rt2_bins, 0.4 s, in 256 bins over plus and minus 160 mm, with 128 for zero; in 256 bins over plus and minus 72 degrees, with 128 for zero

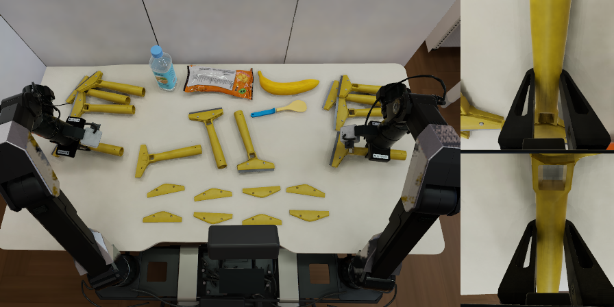R 320 -364 35, 0 0 -100, 99 -13 0, 24. L 341 433 38, 10 -20 -98, -97 19 -14, 23. Camera -3 2 857, 36 2 -93, 1 -100 -2

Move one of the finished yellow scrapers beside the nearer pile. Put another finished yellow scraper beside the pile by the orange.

0 129 128 120 128 128 128 230 129 132 121 128 128 128 231
